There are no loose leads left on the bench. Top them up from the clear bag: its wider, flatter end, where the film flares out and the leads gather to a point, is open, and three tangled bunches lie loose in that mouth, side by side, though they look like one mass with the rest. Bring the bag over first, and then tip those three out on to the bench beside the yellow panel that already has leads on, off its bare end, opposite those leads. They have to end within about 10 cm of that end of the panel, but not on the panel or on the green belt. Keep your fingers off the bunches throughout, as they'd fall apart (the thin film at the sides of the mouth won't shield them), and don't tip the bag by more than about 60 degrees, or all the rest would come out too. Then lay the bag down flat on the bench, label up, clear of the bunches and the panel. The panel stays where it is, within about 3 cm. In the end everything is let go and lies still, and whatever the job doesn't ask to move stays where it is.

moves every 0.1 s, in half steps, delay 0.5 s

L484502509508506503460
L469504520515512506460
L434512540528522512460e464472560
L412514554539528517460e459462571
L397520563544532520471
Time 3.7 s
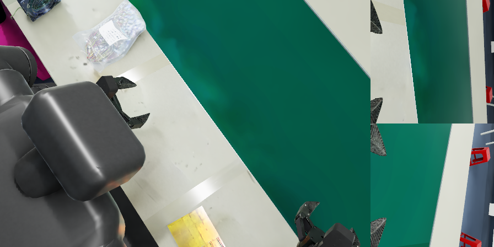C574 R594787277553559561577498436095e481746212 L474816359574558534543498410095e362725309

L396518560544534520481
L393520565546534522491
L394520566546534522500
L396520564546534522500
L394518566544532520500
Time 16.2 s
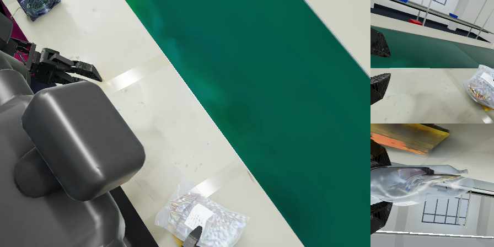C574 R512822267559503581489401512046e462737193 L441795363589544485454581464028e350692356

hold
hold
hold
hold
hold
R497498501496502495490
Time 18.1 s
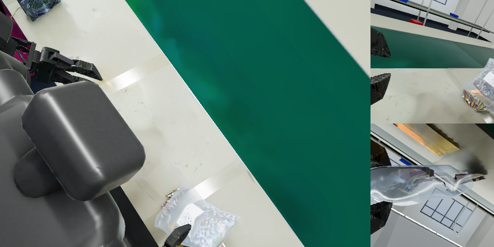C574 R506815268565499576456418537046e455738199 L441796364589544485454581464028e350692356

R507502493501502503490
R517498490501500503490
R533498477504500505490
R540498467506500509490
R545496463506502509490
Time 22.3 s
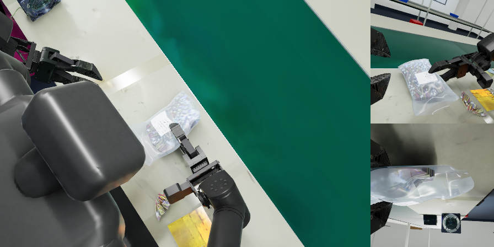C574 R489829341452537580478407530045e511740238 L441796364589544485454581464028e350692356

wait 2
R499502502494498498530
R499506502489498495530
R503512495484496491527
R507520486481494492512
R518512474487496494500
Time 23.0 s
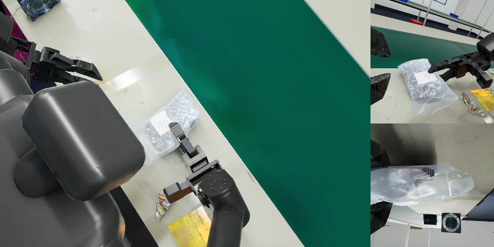C574 R489829342452537580478407530045e511740238 L441796364589544485454581464028e350692356

R527504468495500497500
R530508455
R528510452
R527504453
R527500453499500502500
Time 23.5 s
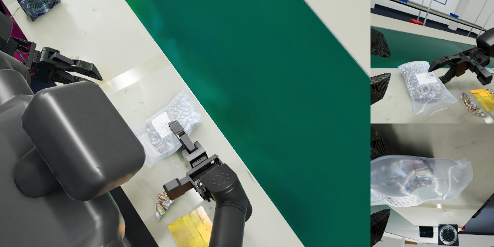C574 R489831341452548573472412539075e513739237 L441796364589544485454581464028e350692356

R526482455505500506500
R526470455510500507500
R522474461508500506500
R514484469504500505500
R507494483
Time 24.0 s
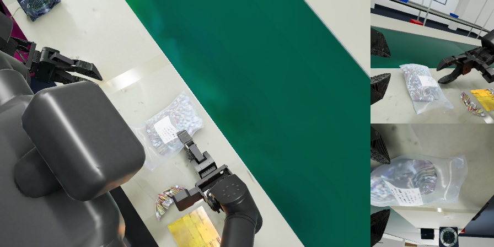C574 R496830332452547574473412539075e517738230 L441796364589544485454581464028e350692356

R503504488
R501506491
R501506491
R501506491
R501506491
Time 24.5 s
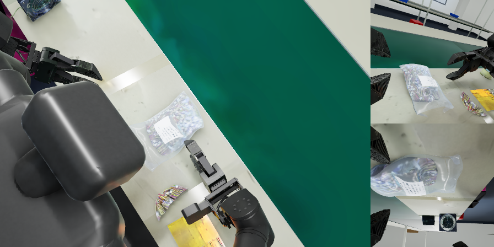C574 R500823326450539577478408532075e520736224 L441796364589544485454581464028e350692356

R500506493
R501504496
hold
hold
hold
hold
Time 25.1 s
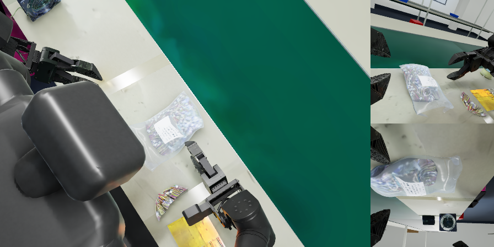C574 R500823326450539577478408533075e520735223 L441796364589544485454581464028e350692356

hold
hold
hold
hold
hold
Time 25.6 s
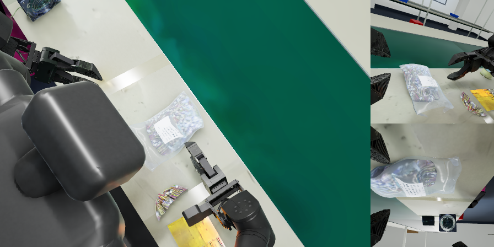C574 R500823325450540577478408533075e520735223 L441796364589544485454581464028e350692356

hold
hold
hold
hold
hold
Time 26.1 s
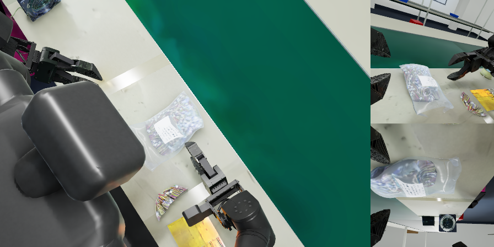C574 R500824325450540577478408533075e520735223 L441796364589544485454581464028e350692356

done
